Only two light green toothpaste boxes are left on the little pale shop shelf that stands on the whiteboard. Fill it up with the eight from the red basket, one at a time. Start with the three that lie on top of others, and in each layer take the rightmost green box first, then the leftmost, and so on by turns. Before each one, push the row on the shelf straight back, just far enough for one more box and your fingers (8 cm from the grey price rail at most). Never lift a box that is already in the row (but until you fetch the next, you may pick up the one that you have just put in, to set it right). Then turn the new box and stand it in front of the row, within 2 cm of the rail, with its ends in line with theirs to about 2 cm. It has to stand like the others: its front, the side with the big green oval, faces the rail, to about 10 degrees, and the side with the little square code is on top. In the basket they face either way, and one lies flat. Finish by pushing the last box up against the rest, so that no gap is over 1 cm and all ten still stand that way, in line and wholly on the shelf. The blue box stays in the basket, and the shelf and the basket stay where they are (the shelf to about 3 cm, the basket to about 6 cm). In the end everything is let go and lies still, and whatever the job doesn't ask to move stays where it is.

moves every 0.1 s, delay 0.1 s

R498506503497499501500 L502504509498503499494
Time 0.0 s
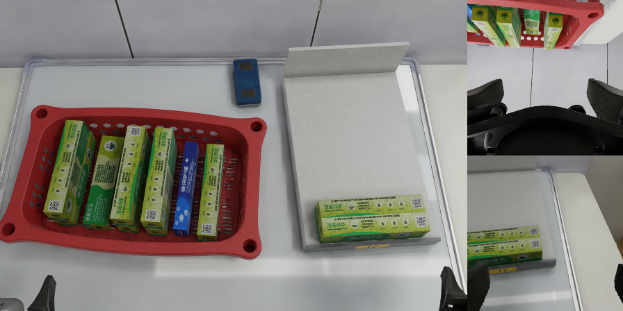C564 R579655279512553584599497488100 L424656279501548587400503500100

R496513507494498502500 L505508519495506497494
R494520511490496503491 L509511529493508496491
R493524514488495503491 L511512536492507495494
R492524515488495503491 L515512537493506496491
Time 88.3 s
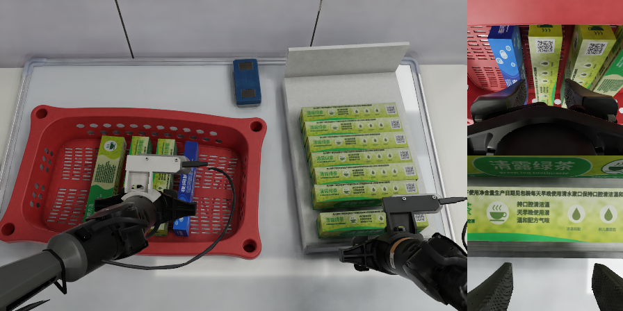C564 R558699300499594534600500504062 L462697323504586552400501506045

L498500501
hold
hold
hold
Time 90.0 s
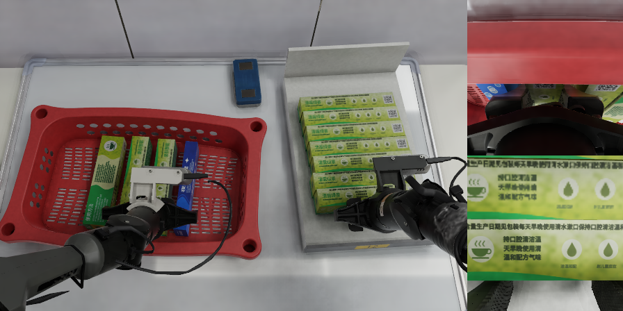C564 R558702316501596529600497505062 L462708324506584554400502507026

R496493513506500503500 L498506498499500502485
R496493513506500502500 L498506498499500502485
R497493512505500502500 L498499498
R497494510504500502500 L498491499
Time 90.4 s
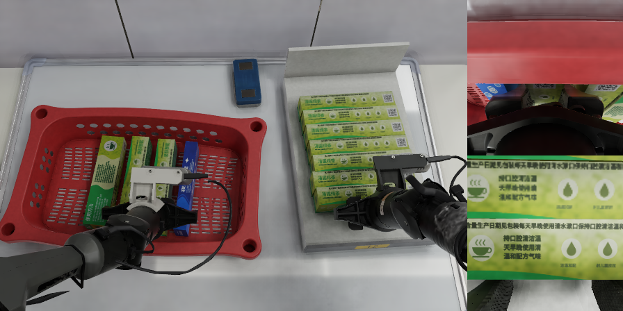C564 R558702317501595530600498505062 L462708324506584554400502507026

R497490499503500502500 L498478499
R498486487 L498465500
R493477489499505502500 L502455502503499501490
R489472493496509503500 L507448504505500502490
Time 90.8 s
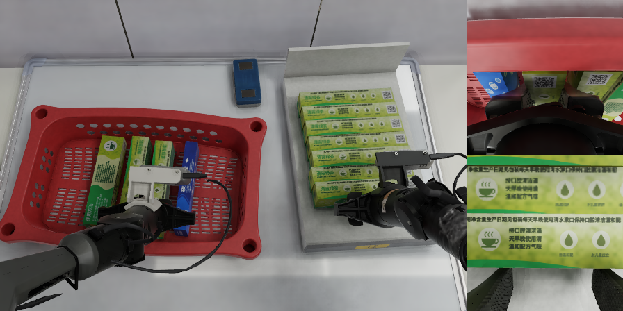C564 R557698318499594535600500504062 L461705323504586551400500507026

R485473499493511504500 L519452504508502503490
R482473506493512505500 L528457503509504505490
R479477511494512505500 L536466502509505504490
R478485510493510504500 L540471501508506503490
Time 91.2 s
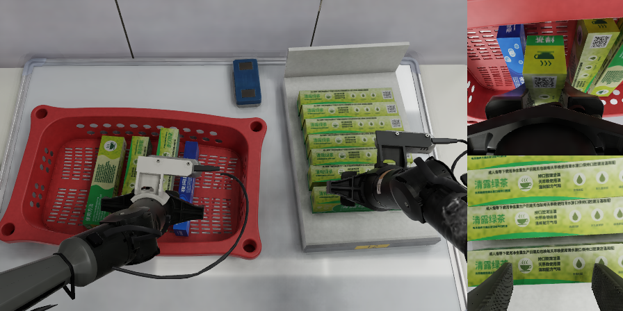C564 R551686324496593536600506494062 L466693323500584555401494510026

R479494503490509502500 L542477501507507502490
R479496501489509501500 L542479500507508503490
R477494498489508501500 L542479501508507503490
R477492495490507502500 L542477502508506503490
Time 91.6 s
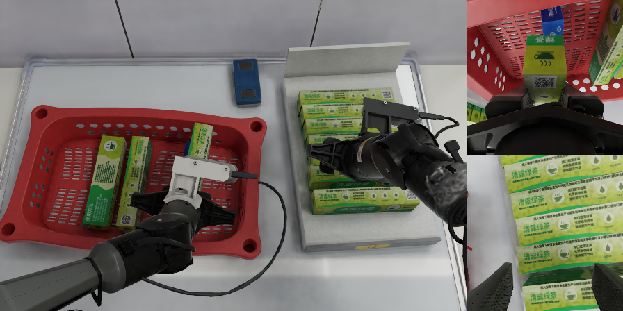C564 R542679333493593537598513485062 L480689322503581558402490519026

R475491491490506502500 L542477502509506503490
R475491489491505502500 L542477502509506503490
R473493488491505502500 L543479501509506503490
R473496487491505501500 L541481501509506503490
